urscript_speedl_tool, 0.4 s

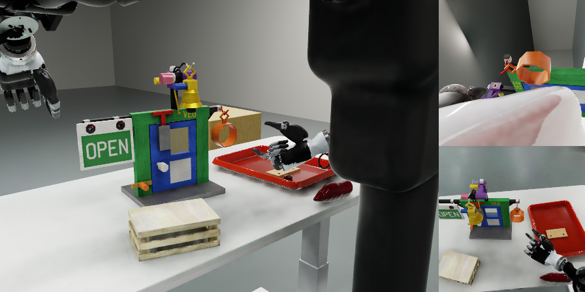R 107 239 1015, -84 -37 40, -37 92 8, 70, tips -28 92 193, -33 183 212, -42 112 160, -63 117 152, -84 123 145. L -318 137 769, 41 87 28, -57 1 82, 20, tips 23 122 188, 24 179 198, 32 129 148, 54 134 141, 75 138 136. Camera 391, 0 25 97, 100 0 0

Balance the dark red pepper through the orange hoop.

speedl(in_tool([0.030, -0.041, -0.095, 0.06, -0.76, -0.91]), a=5) # right
rq_move(66) # right
set_thumb([0.000, 0.000, 0.000]) # right
set_index([0.000, 0.000, 0.000]) # right
set_middle([0.000, 0.000, 0.000]) # right
set_ring([0.000, 0.000, 0.000]) # right
set_little([0.000, 0.000, 0.000]) # right
speedl(in_tool([0.000, 0.000, 0.000, 0.00, 0.00, 0.00]), a=5) # left
rq_move(184) # left
set_thumb([0.000, 0.000, 0.000]) # left
set_index([0.000, 0.000, 0.000]) # left
set_middle([0.000, 0.000, 0.000]) # left
set_ring([0.000, 0.000, 0.000]) # left
set_little([0.000, 0.000, 0.000]) # left
